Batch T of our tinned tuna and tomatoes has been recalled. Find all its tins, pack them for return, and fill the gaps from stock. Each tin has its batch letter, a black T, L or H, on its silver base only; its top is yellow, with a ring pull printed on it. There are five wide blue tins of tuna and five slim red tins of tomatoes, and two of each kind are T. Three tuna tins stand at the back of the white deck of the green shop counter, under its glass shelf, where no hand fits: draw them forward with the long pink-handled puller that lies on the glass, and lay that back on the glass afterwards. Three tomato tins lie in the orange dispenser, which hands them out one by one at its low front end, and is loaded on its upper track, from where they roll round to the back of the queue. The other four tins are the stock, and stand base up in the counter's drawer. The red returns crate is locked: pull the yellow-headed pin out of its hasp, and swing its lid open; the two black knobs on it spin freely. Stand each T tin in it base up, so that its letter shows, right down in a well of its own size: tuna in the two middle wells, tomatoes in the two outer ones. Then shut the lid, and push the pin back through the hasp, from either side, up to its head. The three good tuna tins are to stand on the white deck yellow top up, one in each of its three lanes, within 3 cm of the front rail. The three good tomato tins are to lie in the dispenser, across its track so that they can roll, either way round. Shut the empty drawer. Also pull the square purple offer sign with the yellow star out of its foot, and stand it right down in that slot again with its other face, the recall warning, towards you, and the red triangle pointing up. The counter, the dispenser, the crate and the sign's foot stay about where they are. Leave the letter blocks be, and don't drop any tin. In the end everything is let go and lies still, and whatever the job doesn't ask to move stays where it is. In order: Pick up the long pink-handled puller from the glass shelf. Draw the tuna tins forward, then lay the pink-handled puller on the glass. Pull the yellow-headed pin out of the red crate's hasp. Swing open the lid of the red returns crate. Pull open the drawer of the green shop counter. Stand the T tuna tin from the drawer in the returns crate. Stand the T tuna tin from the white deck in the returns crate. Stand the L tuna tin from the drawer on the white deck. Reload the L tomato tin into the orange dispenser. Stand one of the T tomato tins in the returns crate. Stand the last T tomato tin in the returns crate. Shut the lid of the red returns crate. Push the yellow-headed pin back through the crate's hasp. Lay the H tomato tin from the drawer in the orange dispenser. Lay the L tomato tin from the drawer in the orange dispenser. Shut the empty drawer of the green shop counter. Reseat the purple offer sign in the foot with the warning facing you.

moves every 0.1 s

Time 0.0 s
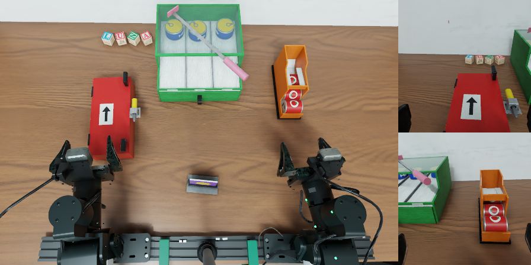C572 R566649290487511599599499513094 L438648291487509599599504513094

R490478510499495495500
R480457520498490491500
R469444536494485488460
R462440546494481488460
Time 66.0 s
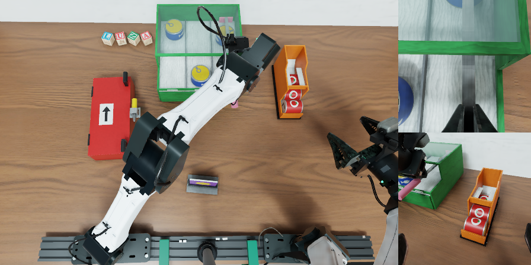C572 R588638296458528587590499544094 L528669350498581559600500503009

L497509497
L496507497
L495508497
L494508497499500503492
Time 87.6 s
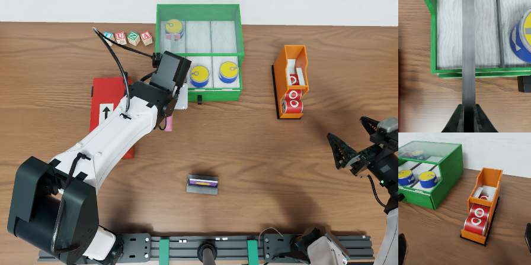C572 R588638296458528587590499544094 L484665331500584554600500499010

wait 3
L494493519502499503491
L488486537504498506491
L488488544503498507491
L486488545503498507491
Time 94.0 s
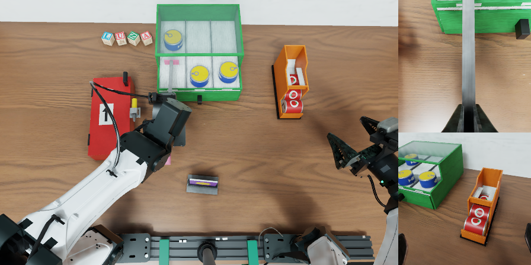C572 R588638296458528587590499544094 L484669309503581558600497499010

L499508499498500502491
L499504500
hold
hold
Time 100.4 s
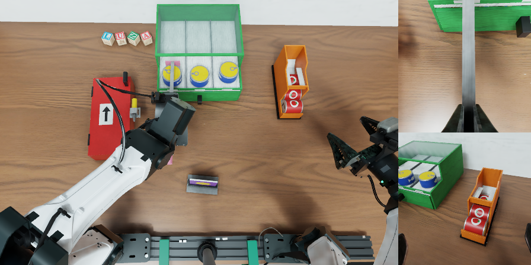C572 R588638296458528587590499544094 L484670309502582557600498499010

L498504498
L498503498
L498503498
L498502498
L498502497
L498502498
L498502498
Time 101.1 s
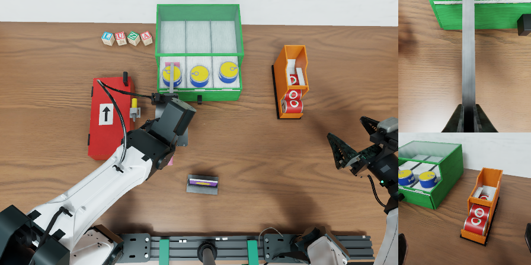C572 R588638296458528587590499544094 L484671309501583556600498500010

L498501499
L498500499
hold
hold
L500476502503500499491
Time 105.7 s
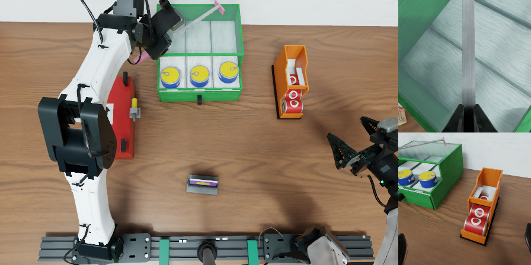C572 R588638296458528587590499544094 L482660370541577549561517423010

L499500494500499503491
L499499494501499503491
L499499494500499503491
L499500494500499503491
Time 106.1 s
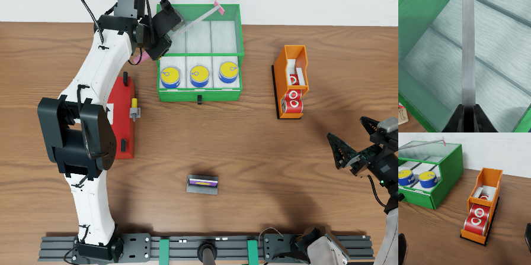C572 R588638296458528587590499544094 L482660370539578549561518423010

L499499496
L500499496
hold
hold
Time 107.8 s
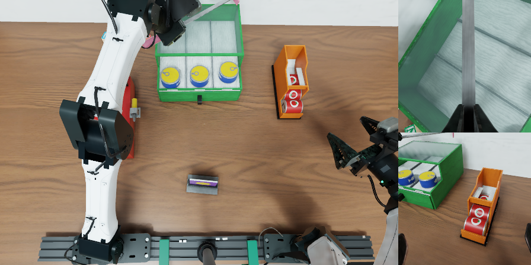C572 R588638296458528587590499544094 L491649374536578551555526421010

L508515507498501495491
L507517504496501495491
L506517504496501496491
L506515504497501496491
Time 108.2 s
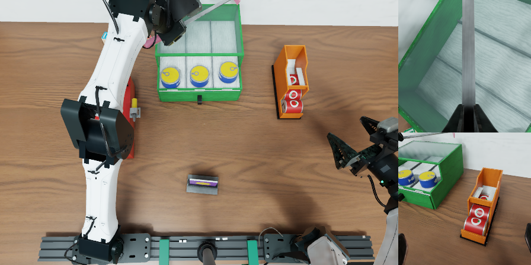C572 R588638296458528587590499544094 L491651375536578550555526420010

L506512504498501496491
L506510504498500496491
L505509504498500496491
L503505504499500497491
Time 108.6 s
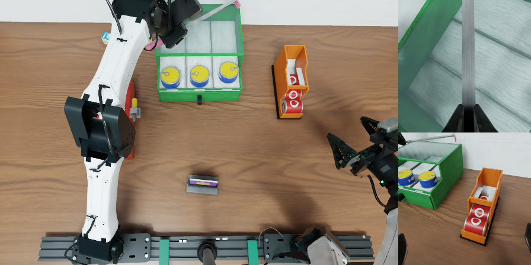C572 R588638296458528587590499544094 L492655375538579547555522419010

L502497504
L500490503503500499491
L499490502
L498494501
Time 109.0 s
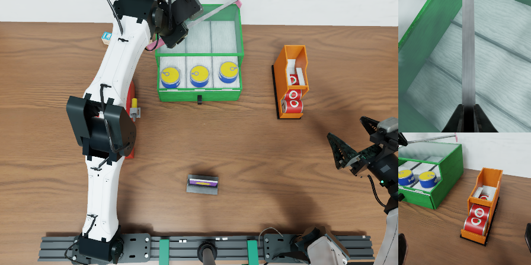C572 R588638296458528587590499544094 L493655376540578548555521419010

L498494500
L498494500
L498495500
L498495500
L498495500
L498495500
L498495500
L498498500
L498501499500500499491
L499505499
L499511496
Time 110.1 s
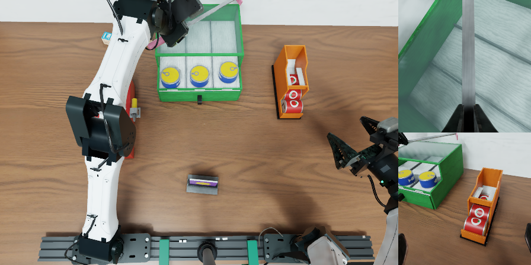C572 R588638296458528587590499544094 L493655377540577550555523420010

L500515495
L500516494497501499491
L500511494497501499491
L501505495
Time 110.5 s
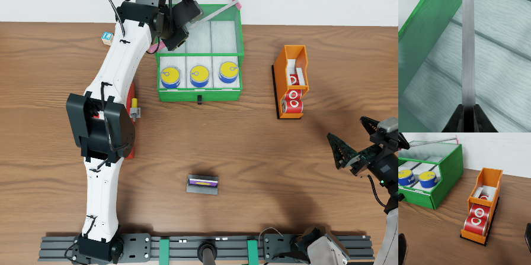C572 R588638296458528587590499544094 L494658376540578549555522420010

L500502496
L500502496
L500502496
L500502496
L500502496
L499502497
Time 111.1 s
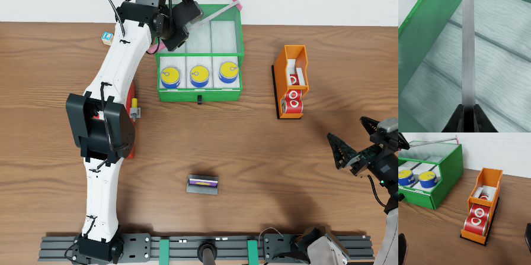C572 R588638296458528587590499544094 L494659376541578548555521419010

L499501498
L499501499
L499501499
hold
hold
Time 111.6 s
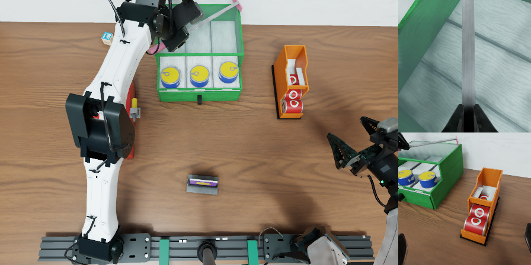C572 R588638296458528587590499544094 L494659375541578547555521419010

hold
hold
L499500500500499500519
L499500500500499500519
L499500501500499500514
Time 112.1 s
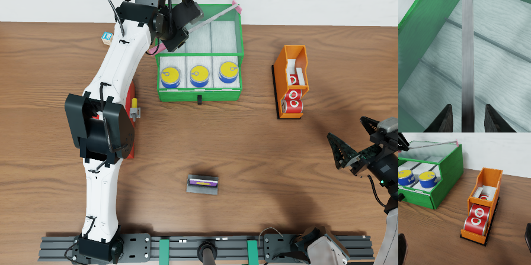C572 R588638296458528587590499544094 L494658375541578547555520419027

L499502501
L498475500505499499500
L496447499510499498500
L479438491507490499500
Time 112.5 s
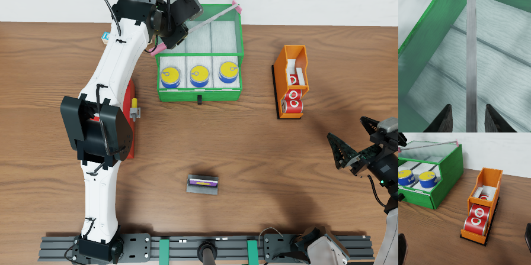C572 R588638296458528587590499544094 L493651374542575551556523420028

L462441484502482499500
L449464470490470498500
L444489459480462497500
L445516451475457497500
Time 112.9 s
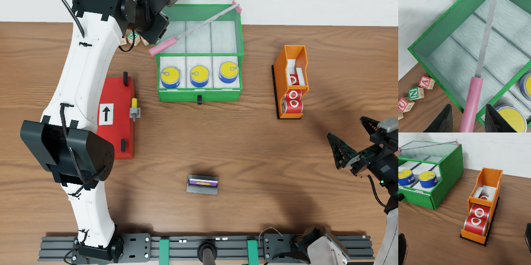C572 R588638296458528587590499544094 L481635364533578554572516433028

L448528448475455497500
L450537451479455498500
L452540456484456499500
L457547459487459500500
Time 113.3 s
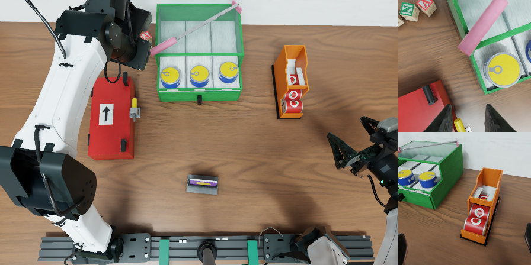C572 R588638296458528587590499544094 L465646344514590542596499471028

L459553459487462501500
L461546464490467503500
L462536470493471504500
L483532483493483503500
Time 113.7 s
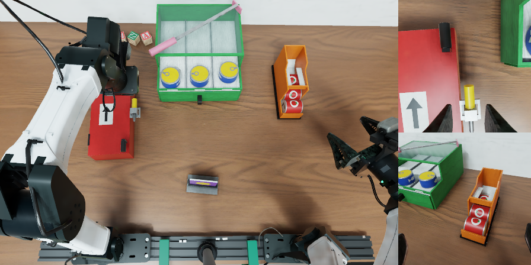C572 R588638296458528587590499544094 L454660331502594534600497502028

L505534492491493500500
L510527498493499500500
L508525499493500501500
L506521499494501502500
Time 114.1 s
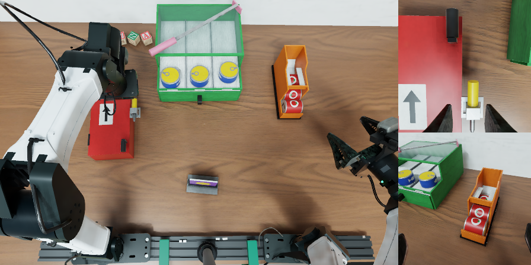C572 R588638296458528587590499544094 L454663330501595531600496507028

L506519500495501502500
L505519500495501502500
L505519500495501502500
L503515500496501502500
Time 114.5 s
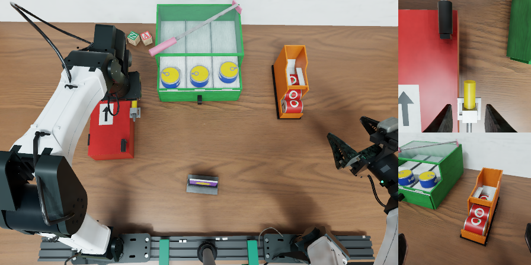C572 R588638296458528587590499544094 L455666330502596528600497507028

L501507500
L499502501
hold
hold
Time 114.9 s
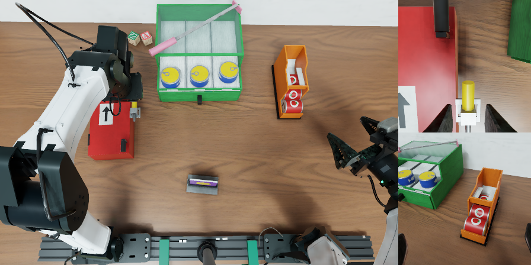C572 R588638296458528587590499544094 L456667330501596527600497506028

hold
hold
hold
hold
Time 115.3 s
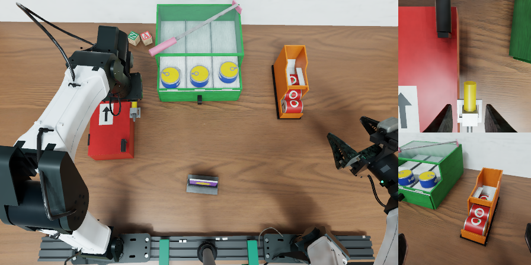C572 R588638296458528587590499544094 L455668330500596527600498507028

hold
L501511500498500500500
L501523500495500500500
L501529499492500501500
L500529497492500501500
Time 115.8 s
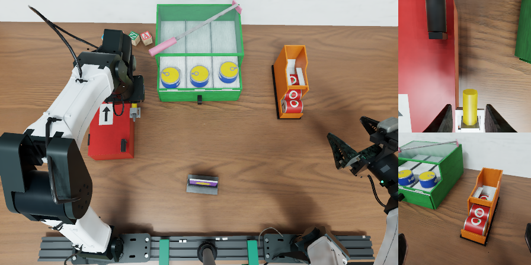C572 R588638296458528587590499544094 L456675330500598521600499506028

L500522498495500500500
L500516500497500500500
L500510498
L500507497
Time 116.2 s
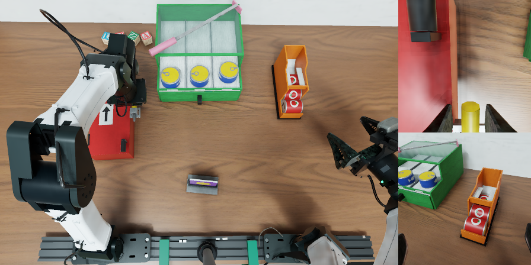C572 R588638296458528587590499544094 L456680330499598518600499506028

L500502497
L500502497
L500502497
L500501497
L500501498
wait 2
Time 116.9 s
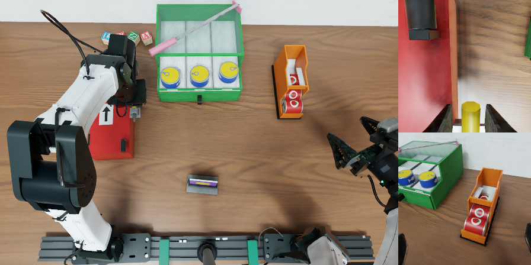C572 R588638296458528587590499544094 L456680330499598518600499506028

L500500499499500500473
L500500499499500500473
L500500499499500500488
L499500499499500500488
L499500500500500500488
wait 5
L499500504
L499500508
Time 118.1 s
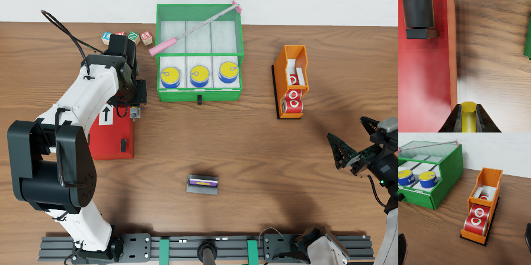C572 R588638296458528587590499544094 L456680330500598517600499506013

L499499513
L498499517
L498499521
L499499522
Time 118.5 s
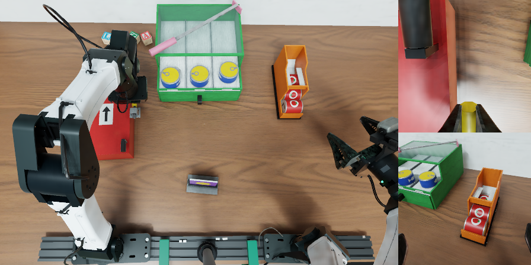C572 R588638296458528587590499544094 L456680333499599516600500506013

L499499523
L499499523
L499499523
L499499523503500499490
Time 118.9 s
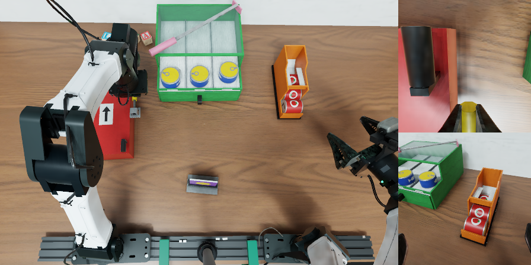C572 R588638296458528587590499544094 L455680338498599516600501506013

L499498518503500499490
L499499513
L499498509
L499498509
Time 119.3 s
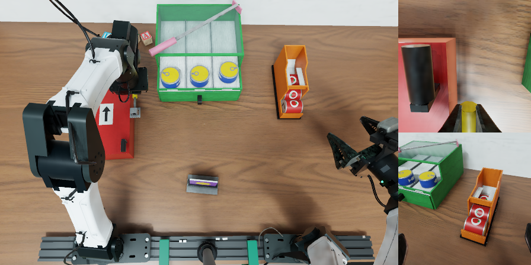C572 R588638296458528587590499544094 L455681339498599516600501506013

L499497509
L499497509
L499496507
L499495506
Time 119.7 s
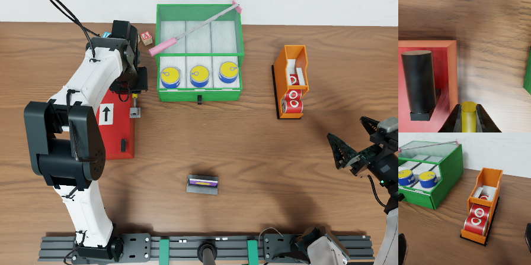C572 R588638296458528587590499544094 L455681340498599516600501507013

L500495505
L501496504
L501497502
L501497501
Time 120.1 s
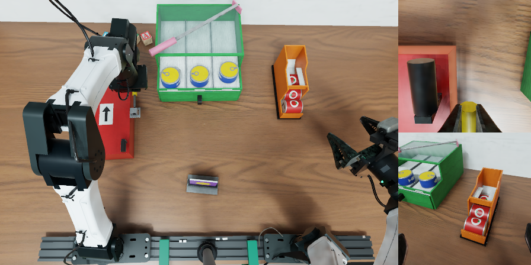C572 R588638296458528587590499544094 L455681342499598518600500507013

hold
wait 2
L503479507503500501490
L505459515506499503490
L510447494506499503490
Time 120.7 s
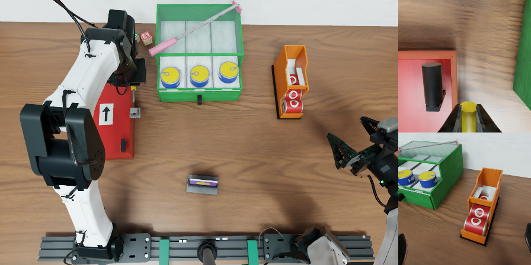C572 R588638296458528587590499544094 L455673344499598521600500506013

L513449466504499502490
L516452440
L517454429502499502490
L516469428504497502490
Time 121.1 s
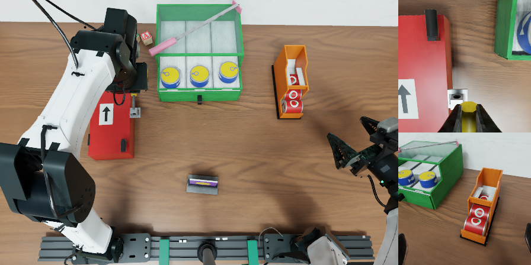C572 R588638296458528587590499544094 L461657328500597524600499504013

L515485428505497501490
L512508428504496501490
L508523428504496501490
L504540430502495501490
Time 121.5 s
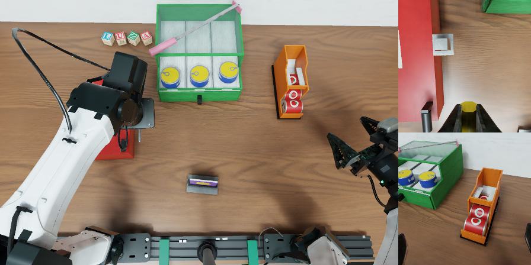C572 R588638296458528587590499544094 L466658305502595531600497503013

L501550433501495501490
L499558440501495501490
L497562444500495501490
L495554453501495502490
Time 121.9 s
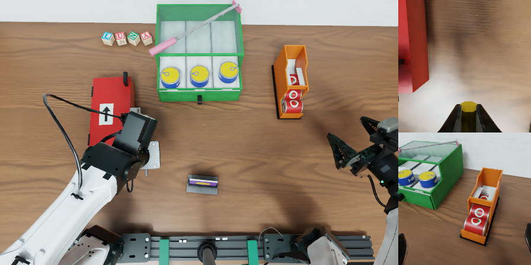C572 R588638296458528587590499544094 L468676287504594534600495503013

L493544461502495502490
L495532472499496502490
L496526478494497502490
L497518485494497502490
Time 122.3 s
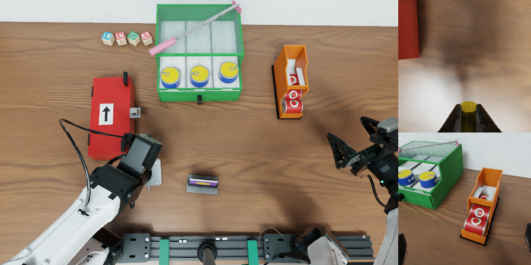C572 R588638296458528587590499544094 L469684281504594534600494505013

L496514487495498502490
L497511488496498501490
L497510489497499501490
L497510489497499501490
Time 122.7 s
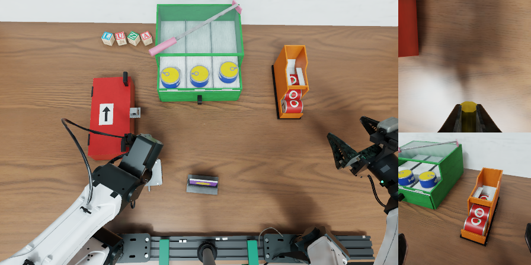C572 R588638296458528587590499544094 L469685280503595532600494506013

L496510488497499502490
L497508491
L498504495
L498502498
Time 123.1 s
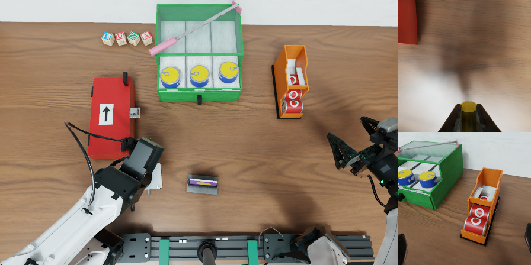C572 R588638296458528587590499544094 L468687278503595530600495507013

L498501499
hold
hold
hold
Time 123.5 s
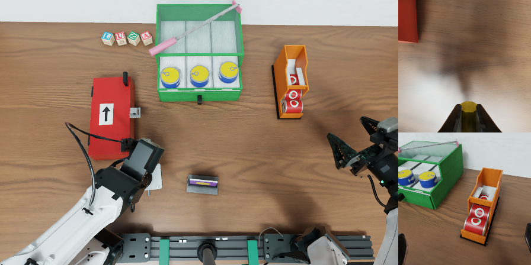C572 R588638296458528587590499544094 L468688278502596530600495507013

hold
hold
hold
L500511500497500502490
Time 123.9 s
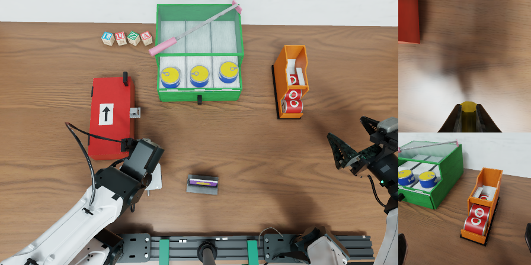C572 R588638296458528587590499544094 L468688278502595530600496507013

L500521500493500504490
L500526499492500504490
L500523499493500503490
L500512500496500501490
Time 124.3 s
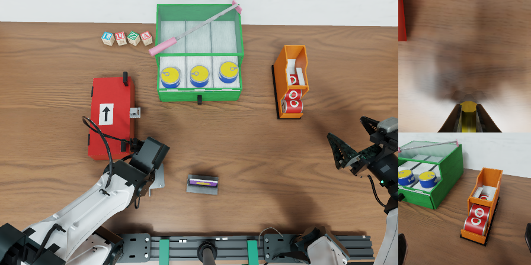C572 R588638296458528587590499544094 L468695277497597522600501507013

L500506500
L501501501
hold
L501501502
L501501502
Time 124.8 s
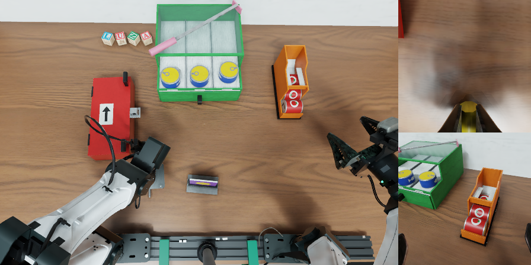C572 R588638296458528587590499544094 L467696277497598521600502507013

L501500502
L502499502
L502499502
L502499502
L502499502
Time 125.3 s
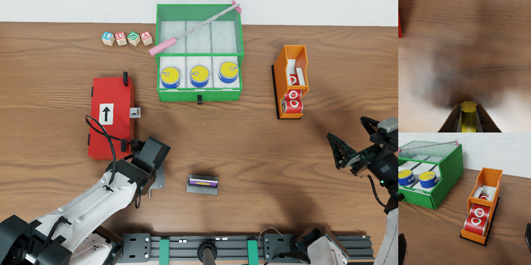C572 R588638296458528587590499544094 L468696277497598521600502507013

L502499501
L501499502
L501499502
L501499502501500500516
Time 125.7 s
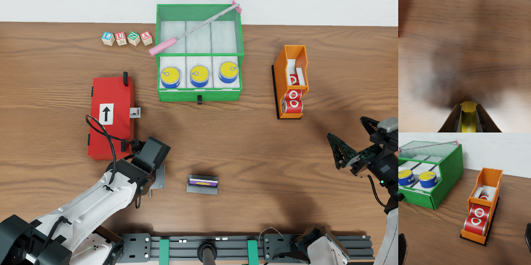C572 R588638296458528587590499544094 L468696277497598520600501507014

L500498502501500500516
L500499502501500500512
hold
L500486500504500498500
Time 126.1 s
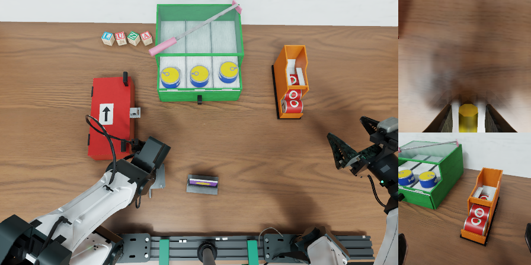C572 R588638296458528587590499544094 L468696277498598521600501506028

L499473499507500496500
L489456500515500497500
L479448501521499498500
L466445499524499502500
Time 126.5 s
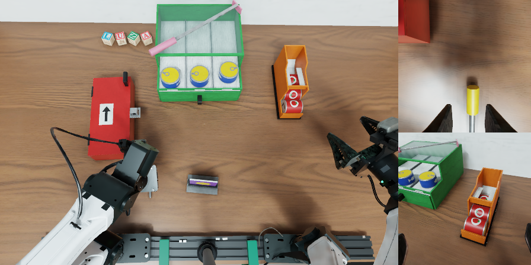C572 R588638296458528587590499544094 L465681277503593537600494507028

L456449495525498506500
L461459519530500506500
L471468545535501505500
L474492545524502510500
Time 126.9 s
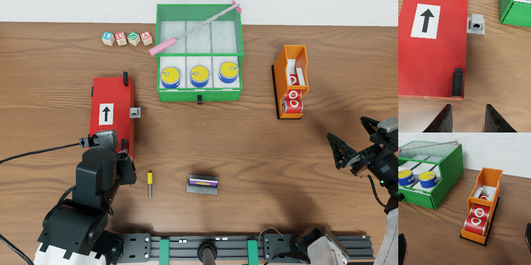C572 R588638296458528587590499544094 L453661289500568573599490510028

L476514532511503514505
L492522513501505509500
L507523499496506503500
L510516494496505499500
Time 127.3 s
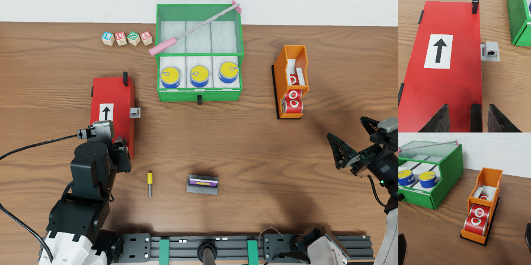C572 R588638296458528587590499544094 L449663296495562578600497509032

L507512495497503498500
L506512495497502499500
L505512495497502499500
L505511495497502499500
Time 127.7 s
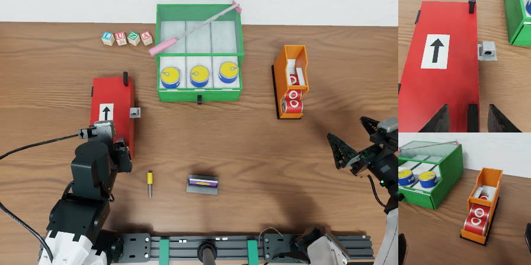C572 R588638296458528587590499544094 L450663296496562578600496507032

L504511495497501499500
L504510495
L503507497
L501503498
